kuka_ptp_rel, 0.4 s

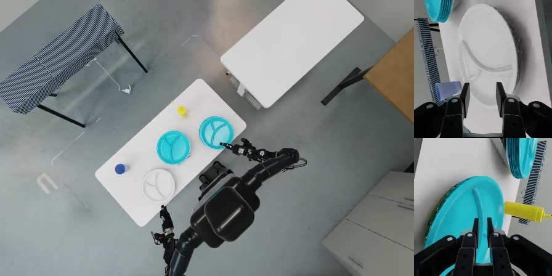R joints -28 -51 50 111 -49 -14 13, 239 -261 113, 75 35 -56, 50 23 83, 14. L joints 50 54 -65 -102 45 3 -28, 188 366 133, 78 -24 -57, -55 17 -82, 35. Camera 261 -131 1461, 7 -6 -100, -68 -74 0

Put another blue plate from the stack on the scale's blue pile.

R: PTP_REL {A1 -10.40, A2 -3.77, A3 3.18, A4 -8.01, A5 4.91, A6 3.97, A7 15.31}
R: GRIP(13.5)
L: GRIP(35.8)
